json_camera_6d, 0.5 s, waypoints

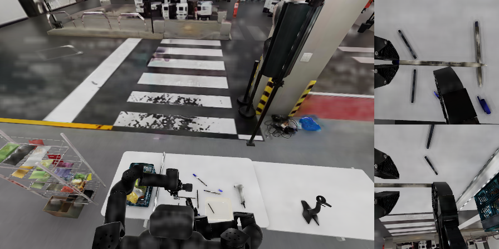R 4 583 1203, -26 -27 93, 5 -96 -27, 20. L -85 562 1230, 3 70 71, -6 71 -70, 6. Camera 1377, 1 -70 -72
{"right": {"position": [0.004, 0.583, 1.203], "rotation": [-0.966, 0.025, -0.259, 0.047, -0.962, -0.268], "gripper": 0.020}, "left": {"position": [-0.085, 0.562, 1.230], "rotation": [0.998, 0.022, -0.062, -0.059, 0.713, -0.698], "gripper": 0.006}}

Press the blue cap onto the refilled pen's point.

{"right": {"position": [0.021, 0.605, 1.175], "rotation": [-0.969, -0.185, -0.166, 0.197, -0.979, -0.056], "gripper": 0.027}, "left": {"position": [-0.113, 0.553, 1.225], "rotation": [0.998, 0.024, -0.059, -0.058, 0.715, -0.697], "gripper": 0.000}}
